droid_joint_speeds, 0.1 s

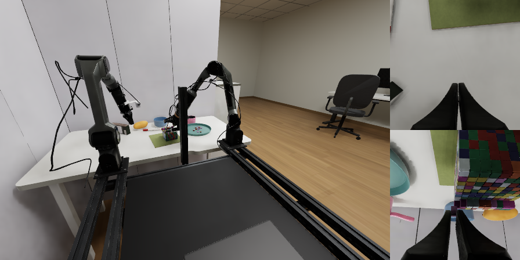R joints 61 107 -46 -88 37 -52, 295 -46 93, 71 8 -70, -12 99 -1, 6. L joints -4 102 -65 -16 60 89, 314 217 134, 0 -26 -97, -100 -6 2, 0. Camera -613 165 442, 85 -34 -39, -37 -93 0

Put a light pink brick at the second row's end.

[-0.02, 0.05, 0.04, -0.13, -0.02, 0.14, 0.98, 0.00, 0.00, 0.00, 0.00, 0.00, 0.00, 1.00]
